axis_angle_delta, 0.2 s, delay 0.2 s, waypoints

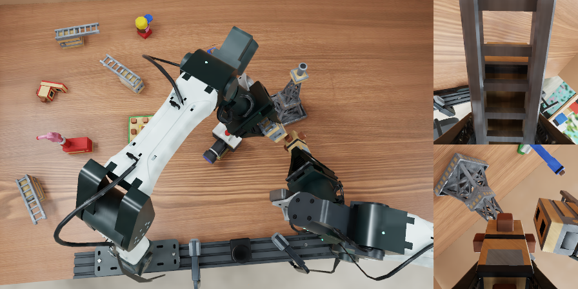R 182 -136 188, 89 12 -44, 22 73 65, 31. L 244 -70 215, -20 -63 -75, 39 -75 53, 31. Camera -4 50 883, 31 -1 -95, -7 -100 -1

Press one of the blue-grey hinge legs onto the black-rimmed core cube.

right position: 0.1 0.3 0.4; rotation: 0.67 -0.40 -0.62 0.9; gripper: 1.5
left position: -0.7 -0.1 1.9; rotation: -0.94 -0.15 -0.30 3.5; gripper: 1.6
